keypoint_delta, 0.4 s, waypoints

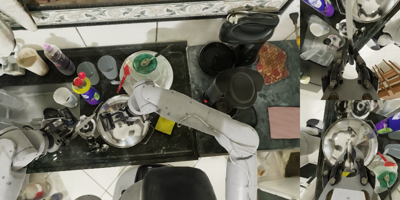R -119 901 133, -46 87 -18, -37 -1 93, 14. L -315 838 52, 20 96 18, 67 0 -74, 14. Camera 1073, 0 97 23, 100 0 0

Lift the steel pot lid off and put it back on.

R500501498493499513504500488 L501499500490501510509501490
